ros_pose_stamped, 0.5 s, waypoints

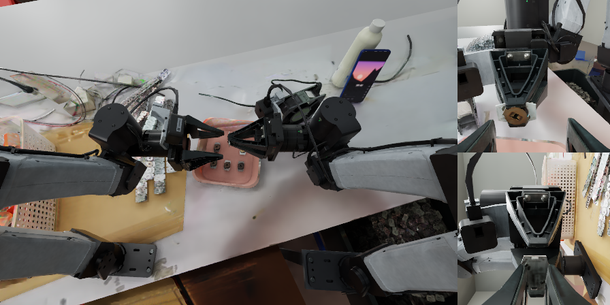R 249 -1 171, -5 100 0, -2 0 -100, 16. L 236 36 171, 3 -100 0, -100 -3 1, 51. Camera 56 -4 554, 39 4 -92, 5 -100 -2
right_pose: {position: {x: 0.2487, y: -0.0009, z: 0.1713}, orientation: {x: -0.707, y: -0.010, z: 0.024, w: 0.706}}
right_gripper: {position: 0.0163}
left_pose: {position: {x: 0.2356, y: 0.0361, z: 0.1706}, orientation: {x: 0.511, y: -0.490, z: 0.504, w: 0.494}}
left_gripper: {position: 0.0514}

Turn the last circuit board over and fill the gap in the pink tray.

right_gripper: {position: 0.0093}
left_pose: {position: {x: 0.2453, y: 0.0226, z: 0.1719}, orientation: {x: 0.519, y: -0.484, z: 0.509, w: 0.486}}
left_gripper: {position: 0.0524}
